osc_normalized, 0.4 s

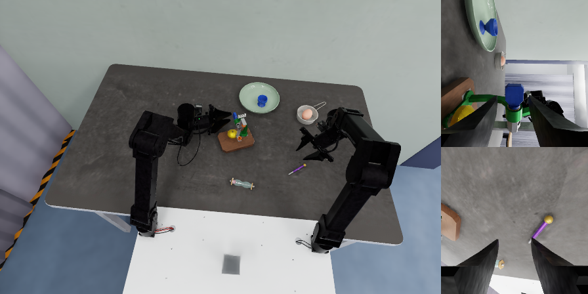R 323 -253 73, -6 48 -87, -56 -74 -37, 43. L 443 53 115, 38 -92 -8, 3 -8 100, 40. Camera -181 40 911, 52 3 -86, 9 -100 1

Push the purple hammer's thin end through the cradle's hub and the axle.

[-0.031, -0.093, -0.044, -0.132, 0.280, -0.224, 0.01, 0.000, 0.000, 0.000, 0.000, 0.000, 0.000, 0.09]
